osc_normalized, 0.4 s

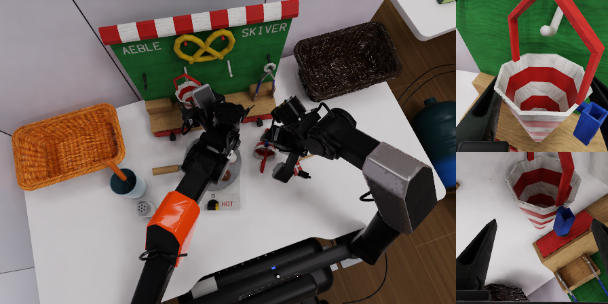R 344 -181 83, 26 27 -93, 55 75 37, 84. L 519 5 172, 95 25 -20, 24 -97 -7, 71. Camera 158 28 845, 26 -9 -96, -33 -95 0

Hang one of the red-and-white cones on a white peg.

[0.000, 0.000, 0.000, 0.000, 0.000, 0.000, -0.83, 0.025, -0.008, -0.062, 0.000, 0.000, 0.000, 0.34]
